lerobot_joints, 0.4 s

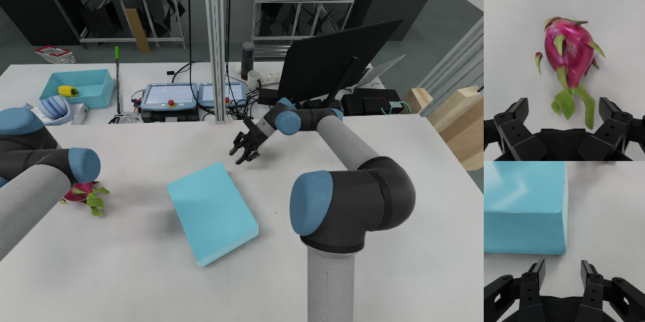R joints -181 -38 62 -83 -46 -130, 690 -32 67, -37 70 -61, 89 45 -2, 44. L joints -180 -77 102 -114 -79 -57, 544 517 165, -3 18 -98, 84 -53 -12, 85. Camera 191 -10 812, 54 -5 -84, -6 -100 2
{"right_j1.pos": -180.7, "right_j2.pos": -37.9, "right_j3.pos": 61.9, "right_j4.pos": -82.7, "right_j5.pos": -45.5, "right_j6.pos": -130.0, "right_grip.pos": 52, "left_j1.pos": -179.9, "left_j2.pos": -76.6, "left_j3.pos": 102.3, "left_j4.pos": -114.3, "left_j5.pos": -79.2, "left_j6.pos": -57.3, "left_grip.pos": 100}

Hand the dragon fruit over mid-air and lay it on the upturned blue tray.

{"right_j1.pos": -180.9, "right_j2.pos": -38.5, "right_j3.pos": 61.6, "right_j4.pos": -82.1, "right_j5.pos": -45.6, "right_j6.pos": -130.2, "right_grip.pos": 52, "left_j1.pos": -179.4, "left_j2.pos": -75.6, "left_j3.pos": 101.5, "left_j4.pos": -114.2, "left_j5.pos": -79.3, "left_j6.pos": -58.4, "left_grip.pos": 100}
